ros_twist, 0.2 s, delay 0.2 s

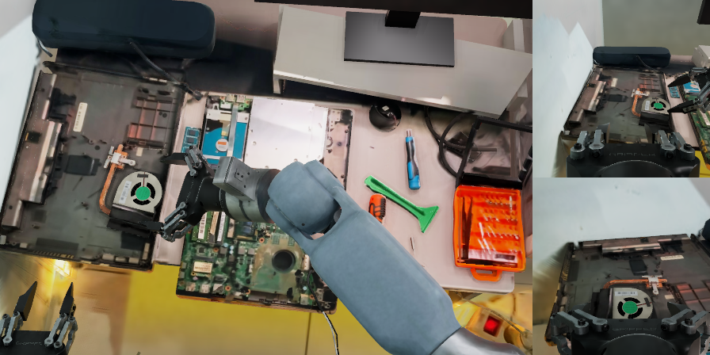R 448 158 50, 24 79 -57, 95 -30 -1, 104. L 286 276 129, 86 -7 -50, -7 -100 0, 49. Camera 114 -13 1063, 33 -1 -94, -4 -100 0

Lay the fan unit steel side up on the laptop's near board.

right_twist: {linear: {x: 0.004, y: 0.016, z: -0.014}, angular: {x: -0.01, y: 0.00, z: 0.03}}
right_gripper: {position: 0.104}
left_twist: {linear: {x: 0.000, y: 0.000, z: 0.000}, angular: {x: 0.00, y: 0.00, z: 0.00}}
left_gripper: {position: 0.048}
